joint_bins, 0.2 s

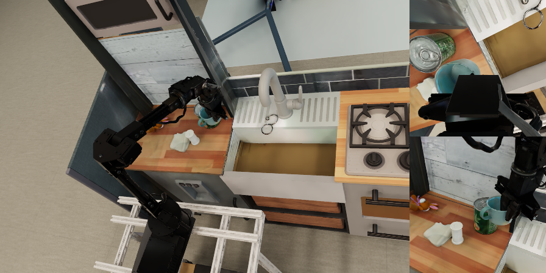R joints -15 6 15 10 68 3, 307 -64 127, 6 13 -99, -38 -92 -14, 6. Camera -152 -516 860, 41 49 -77, 31 -87 -38

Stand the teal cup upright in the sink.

113 129 128 129 131 115 0
